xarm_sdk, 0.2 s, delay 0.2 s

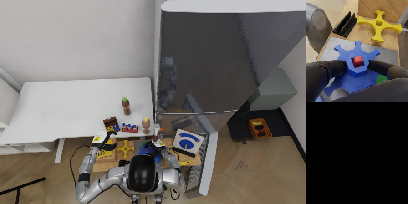R 234 -2 -14, -20 74 -64, 95 31 7, 35, tips -19 96 190, -19 145 197, -18 100 111, -38 101 108, -57 105 101. L 261 217 145, 28 -70 -66, 96 13 27, 52, tips 10 88 195, 11 156 199, 12 102 112, 31 108 109, 50 113 101. Camera -126 -32 1278, 53 0 -85, 4 -100 2
right.set_servo_cartesian([234.4, -1.6, -14.3, 174.0, -50.0, 112.9])
right.set_gripper_position(287)
right.move_thumb(-18.7, 96.2, 189.8)
right.move_index(-19.2, 145.0, 196.7)
right.move_middle(-18.3, 100.5, 110.9)
right.move_ring(-37.6, 101.5, 107.5)
right.move_little(-56.8, 105.3, 101.4)
left.set_servo_cartesian([261.1, 217.1, 145.1, 158.1, 44.6, 81.8])
left.set_gripper_position(433)
left.move_thumb(10.2, 88.4, 194.6)
left.move_index(11.3, 156.3, 198.7)
left.move_middle(12.3, 102.1, 112.1)
left.move_ring(31.4, 108.0, 109.2)
left.move_little(49.6, 113.3, 101.3)

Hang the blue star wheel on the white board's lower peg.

right.set_servo_cartesian([235.2, -1.3, 32.0, 172.9, -50.0, 114.4])
right.set_gripper_position(0)
right.move_thumb(-18.6, 95.5, 190.1)
right.move_index(-19.2, 144.9, 196.7)
right.move_middle(-18.3, 100.5, 111.0)
right.move_little(-56.8, 105.4, 101.3)
left.set_servo_cartesian([261.5, 216.9, 145.2, 158.1, 44.6, 81.7])
left.set_gripper_position(495)
left.move_thumb(10.1, 89.1, 194.3)
left.move_index(11.3, 156.2, 198.7)
left.move_little(49.6, 113.3, 101.2)
